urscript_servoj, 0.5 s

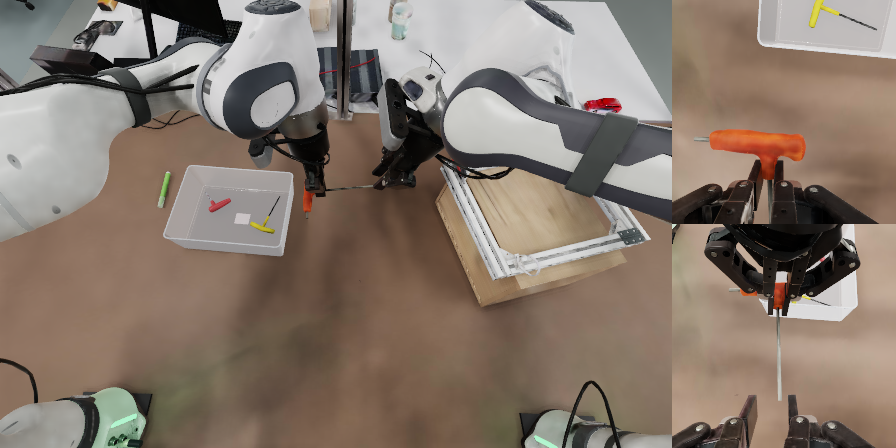R joints 23 9 14 -105 25 126 -70, 489 -78 333, -3 44 -90, 100 6 -1, 30. L joints -41 26 -1 -82 -11 106 -131, 484 45 292, -13 -13 -98, 99 5 -14, 13. Camera 128 -5 864, 43 2 -90, 4 -100 0
servoj([0.3961, 0.1566, 0.2375, -1.8413, 0.4308, 2.1937, -1.2161]) # right
rq_move(168) # right
servoj([-0.7167, 0.4527, -0.0242, -1.4380, -0.1904, 1.8490, -2.2941]) # left
rq_move(216) # left

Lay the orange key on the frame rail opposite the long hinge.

servoj([0.4504, 0.2871, 0.2405, -1.7513, 0.4197, 2.2223, -1.1912]) # right
rq_move(166) # right
rq_move(254) # left
